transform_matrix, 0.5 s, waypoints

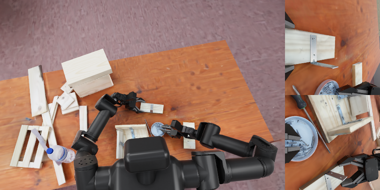R 277 -128 34, 33 73 -60, 91 -41 1, 12. L 440 -9 18, -15 -81 -57, -98 19 -1, 64. Camera -10 0 1226, 41 -1 -91, -7 -100 -2
right matrix: 0.238 0.913 0.332 0.277 0.547 -0.409 0.731 -0.128 0.803 0.008 -0.597 0.034; gripper: 0.012
left matrix: -0.111 -0.982 -0.151 0.440 -0.560 0.187 -0.807 -0.009 0.821 -0.005 -0.570 0.018; gripper: 0.064

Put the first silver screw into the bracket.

right matrix: 0.241 0.912 0.332 0.278 0.546 -0.411 0.730 -0.122 0.802 0.005 -0.597 0.023
left matrix: -0.111 -0.982 -0.151 0.440 -0.559 0.187 -0.808 -0.009 0.822 -0.005 -0.570 0.018; gripper: 0.024
